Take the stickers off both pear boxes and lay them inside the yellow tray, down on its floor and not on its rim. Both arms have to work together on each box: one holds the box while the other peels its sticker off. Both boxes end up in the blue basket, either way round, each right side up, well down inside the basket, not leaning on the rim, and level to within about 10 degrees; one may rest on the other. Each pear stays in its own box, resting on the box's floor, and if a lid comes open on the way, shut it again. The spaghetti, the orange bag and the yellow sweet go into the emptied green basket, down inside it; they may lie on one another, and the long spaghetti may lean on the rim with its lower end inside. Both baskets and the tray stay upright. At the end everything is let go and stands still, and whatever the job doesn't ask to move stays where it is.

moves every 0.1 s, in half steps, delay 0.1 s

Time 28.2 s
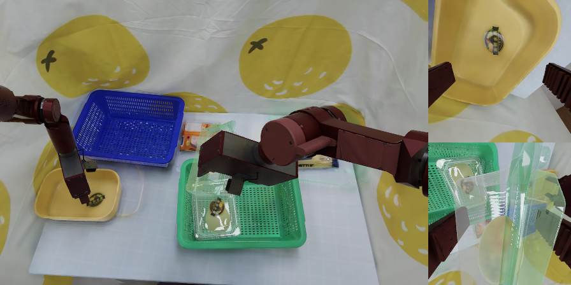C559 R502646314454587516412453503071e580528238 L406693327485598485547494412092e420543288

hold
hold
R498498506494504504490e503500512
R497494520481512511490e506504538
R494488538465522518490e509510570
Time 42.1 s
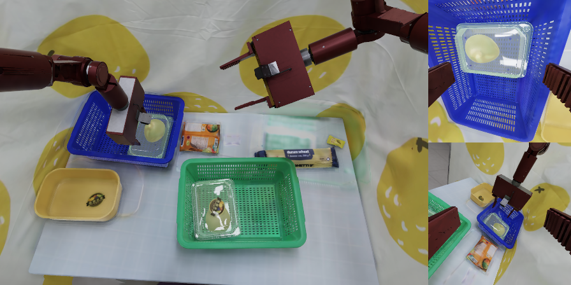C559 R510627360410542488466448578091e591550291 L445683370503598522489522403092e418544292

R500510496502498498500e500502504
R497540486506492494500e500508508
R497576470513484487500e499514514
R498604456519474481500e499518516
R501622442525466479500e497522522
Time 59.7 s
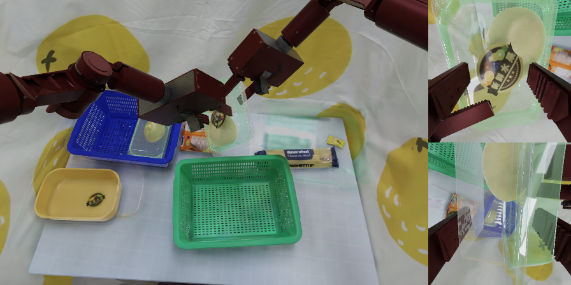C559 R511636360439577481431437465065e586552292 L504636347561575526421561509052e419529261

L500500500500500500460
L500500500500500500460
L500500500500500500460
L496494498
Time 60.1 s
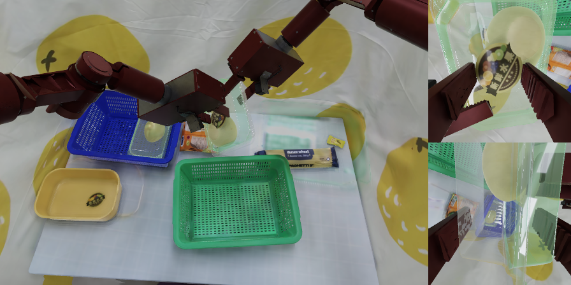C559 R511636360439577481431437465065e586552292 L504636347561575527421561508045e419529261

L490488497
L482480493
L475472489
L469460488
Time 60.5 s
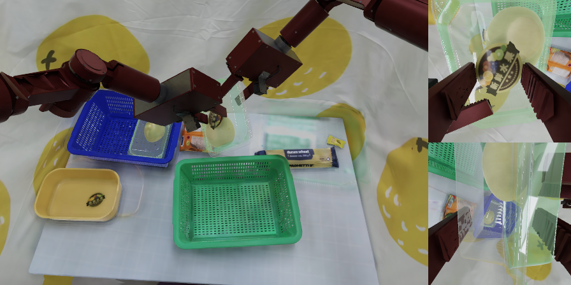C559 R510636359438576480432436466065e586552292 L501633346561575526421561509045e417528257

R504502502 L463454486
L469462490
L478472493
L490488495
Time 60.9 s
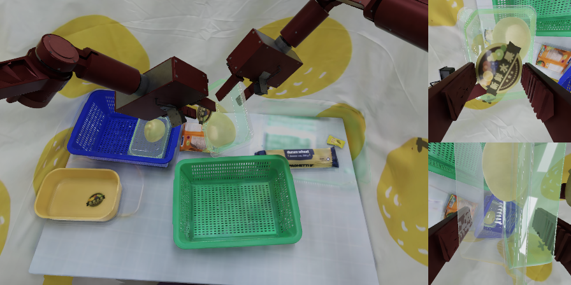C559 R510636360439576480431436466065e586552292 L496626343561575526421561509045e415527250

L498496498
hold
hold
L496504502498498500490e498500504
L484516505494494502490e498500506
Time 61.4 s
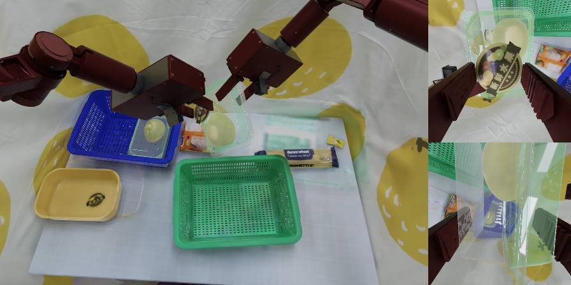C559 R510636360439576480431436466065e586552292 L495625343561575526421561508045e414527249

L470530507490488504490e500502510
L455544512486482507490e501502516
L441556515482476509490e499504520
L429566516481472511490e499504524
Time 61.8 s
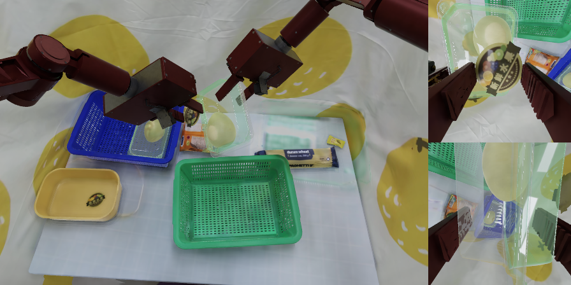C559 R510636360439576480431436466065e586552292 L487631345555579526419558494045e414527251

L417576512479468513490e499506528
L408580509477464513490e499506530
L396586507477460515490e500508534
L388588502477456517490e500510536
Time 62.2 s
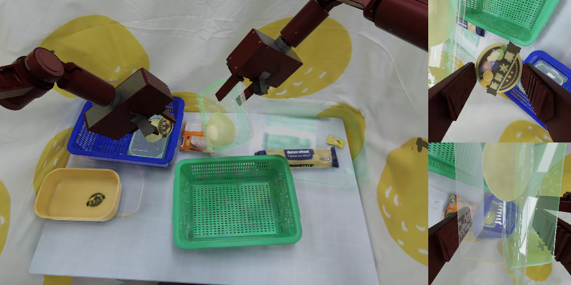C559 R510636360439576480431436465065e586552292 L469648347541588525420547464045e414528258

L386584496477456517490e498510536
L379586488479454517490e498512540
L381580484481454519490e498512538
L379578476481454519490e500514540
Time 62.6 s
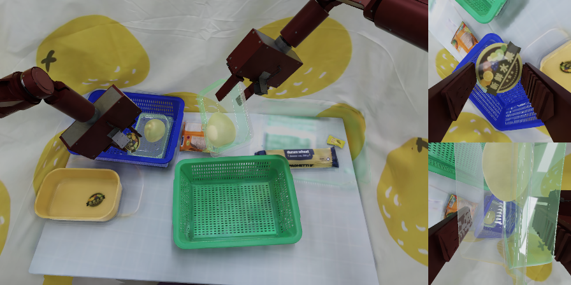C559 R510636360439576480431436465065e586552292 L444666346520596520434529431045e414531265

L381570474483456519490e500514538
L382566468485456519490e498516538
L390558465489458519490e498514534
L396550463491462518490e497514530
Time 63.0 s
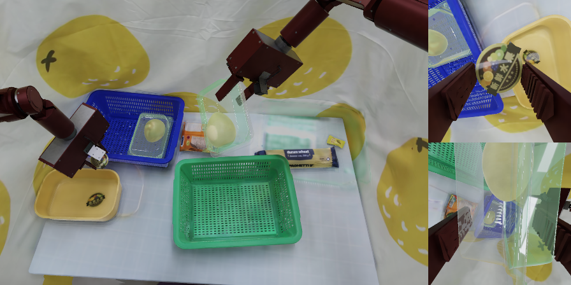C559 R510636360439576480431436465065e586552292 L415682339499599511462510408045e413534274

L404542465491466516490e497514530
L412536464493468516490e497514528
L424528468495472514490e499512522
L440522471497478512490e499510518
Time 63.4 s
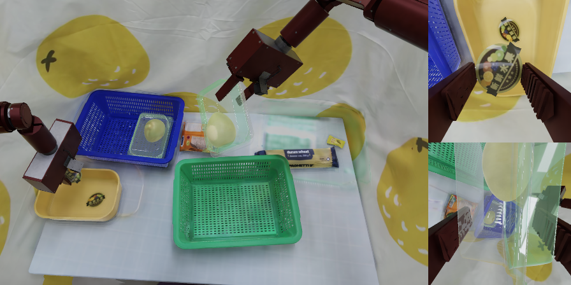C559 R510636360439576480431436465065e586552292 L398689332486599505483502401045e413536279

L451518476497482510490e499508516
L465512482498490506490e499506512
L477508489500494504490e498504506
L494502496e500502504
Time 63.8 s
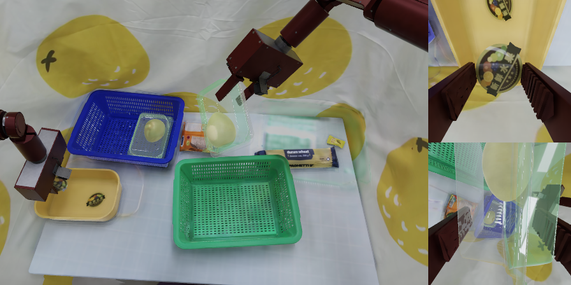C559 R510636360439576480431436465065e586552292 L389692328480598501494500400045e413538282

hold
hold
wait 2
L498524500
L498546500
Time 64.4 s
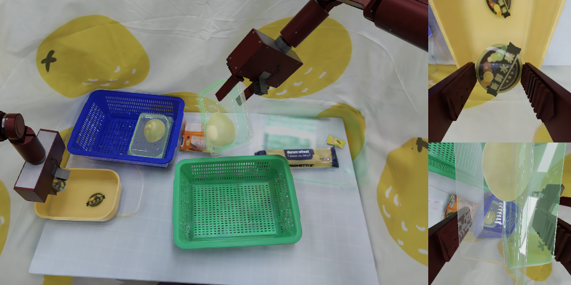C559 R510636360439576480431436465065e586552292 L388694328479598501495500400045e412541286

L500584498
L500612498
L502606494
L502586494
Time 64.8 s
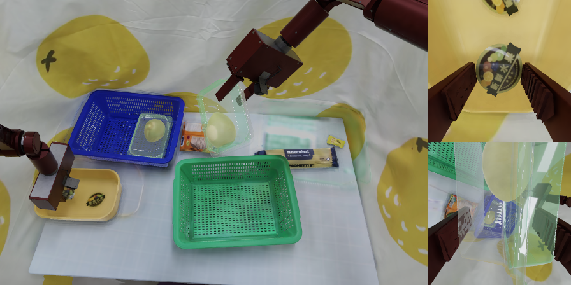C559 R510636360439576480431436465065e586552292 L388711328479598501495500400045e411549298

L500552496
L500528498
L500512500498500500517
L500504498498500500517
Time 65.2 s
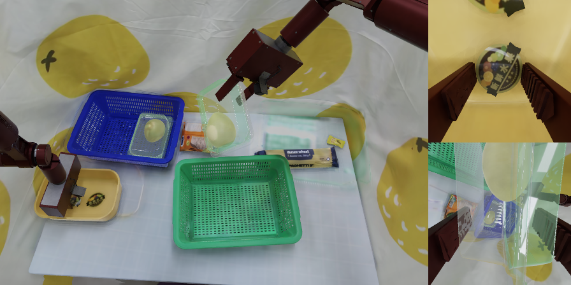C559 R510636360439576480431436465065e586552292 L388721327479598501495499400047e410557307

L500500500500500500512
hold
hold
hold
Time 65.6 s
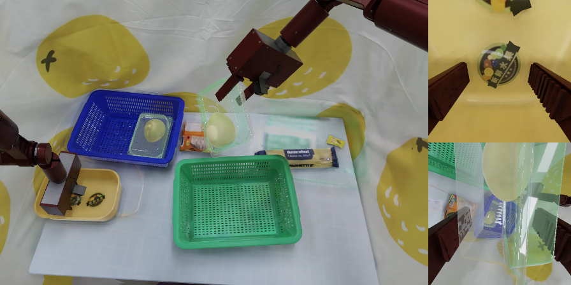C559 R510636360439576480431436465065e586552292 L388721328479598501495500400061e410556306

L500474500
L500448500
L500402502500500500531
L500364502502500500531
L500386506502500500511
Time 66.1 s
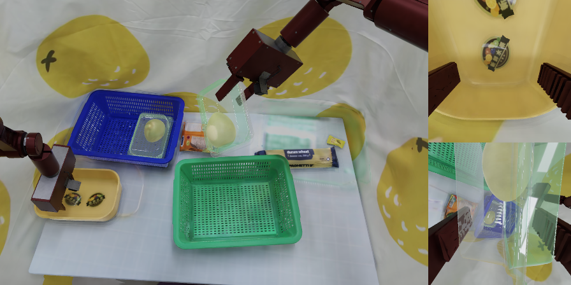C559 R510636360439576480431436465065e586552292 L388707327480598499496498400086e411548296

L500424508
L498464504e488480469
L500492500e488494493
hold
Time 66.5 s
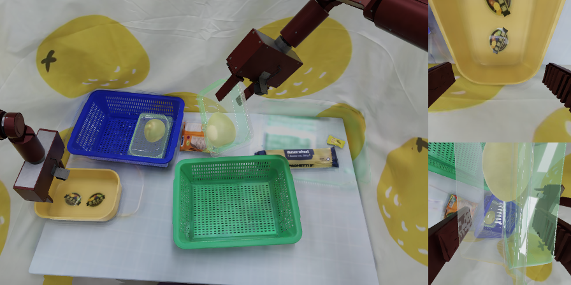C559 R510636360439576480431436465065e586552292 L388692328479598500496499400092e411538283

hold
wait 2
R498502500496502502490e500506506
R494512500484512505490e503512512
R492524500472526509490e503518520
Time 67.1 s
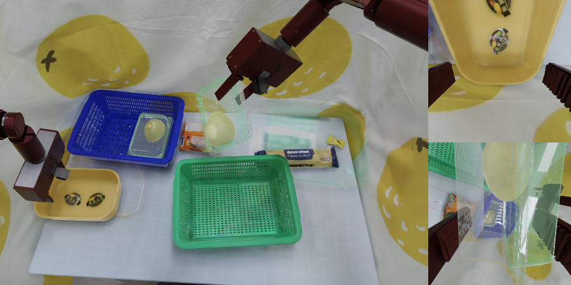C559 R509636360437575480431434469065e586553293 L388692328479598500496499400092e411538283

R490534502461534512490e503524526
R488538509451542514490e502532532
R489544517445548515490e504536534
R491546524441552515490e504540536
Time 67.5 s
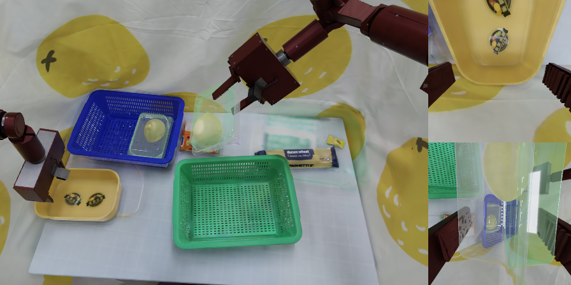C559 R507642361425562477435425511065e586558299 L388692328479598500496499400092e411538283

R496544532439552515490e504540534
R504542538443550515490e504540532
R508542538449544513490e503536526
R510536536456538510490e501532524
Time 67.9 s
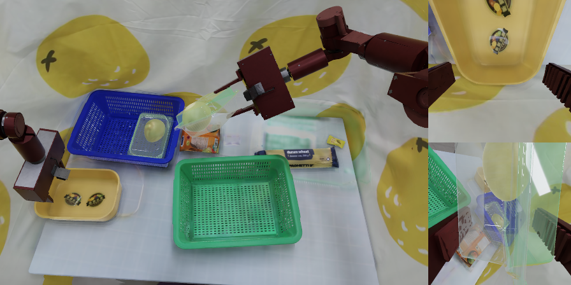C559 R507652369411544486458435563065e587566305 L388692328479598500496499400092e411538283

R509530530466528508490e501524516
R507518518480516505490e500516510
R502506508494506502490e500504504
hold
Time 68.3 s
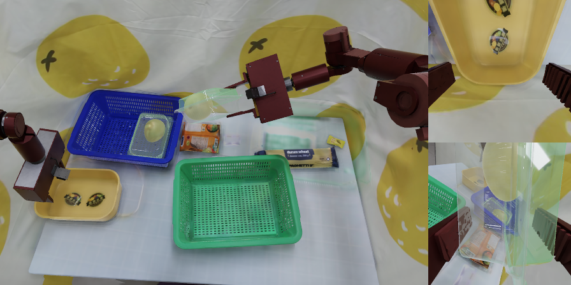C559 R508657374408538493473449582065e587571309 L388692328479598500496499400092e411538283

hold
hold
hold
L519486513506500498500
L539472526510498496500
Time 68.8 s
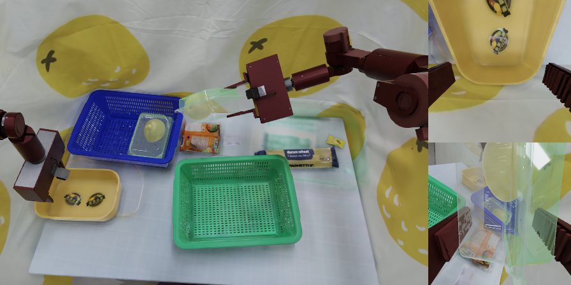C559 R509657374408537494474449582065e587571309 L389692328479598501496500400092e411538282

L570452545517496489500
L593438559523496485500
L607428561525494485500
L617420562525494483500
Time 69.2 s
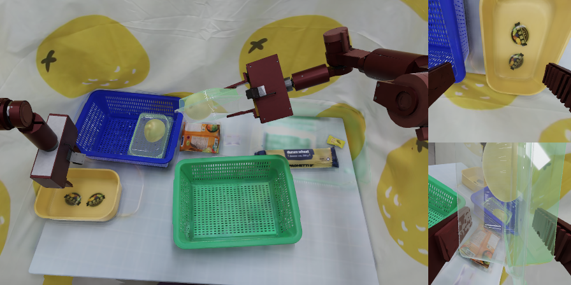C559 R509657374407537494474449582065e587571309 L405682338488598514499514401092e413534273

L615424552523496481500
L608428543523496481500
L618422536523496481500
L624420532523496479500
